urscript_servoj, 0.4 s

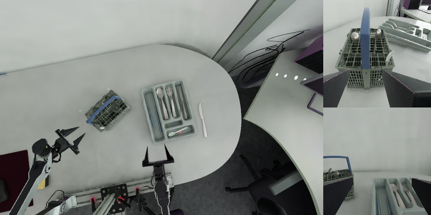R joints -2 1 1 -1 1 0, 237 -309 205, 100 -6 -1, -6 -100 0, 89. L joints -15 94 58 -1 35 25, 397 83 180, 48 -73 -49, -84 -55 -1, 45. Camera 348 -358 1094, 10 -2 -99, -20 -98 0
servoj([-0.0394, 0.0126, 0.0236, -0.0123, 0.0155, -0.0006]) # right
rq_move(0) # right
servoj([-0.2636, 1.6433, 1.0059, -0.0261, 0.6136, 0.4371]) # left
rq_move(126) # left

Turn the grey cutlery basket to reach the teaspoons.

servoj([-0.2986, 1.7265, 1.0235, 0.0520, 0.5894, 0.4138]) # left
rq_move(144) # left
